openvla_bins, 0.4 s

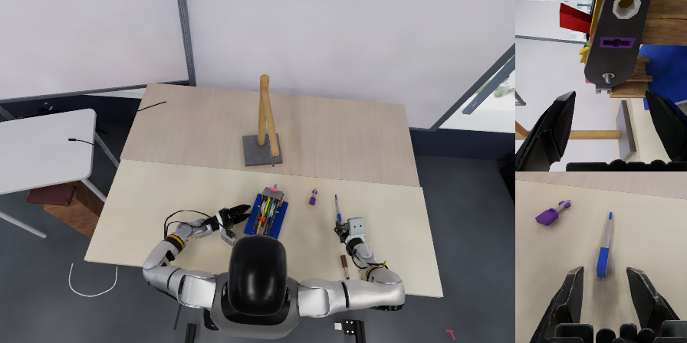R 304 183 1063, -13 -49 86, 99 -10 10, 40. L -35 136 1017, 92 -32 22, -2 52 85, 63. Camera 1041, 2 -49 -87

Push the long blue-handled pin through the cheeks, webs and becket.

128 128 128 128 128 128 127 128 128 128 128 128 128 197
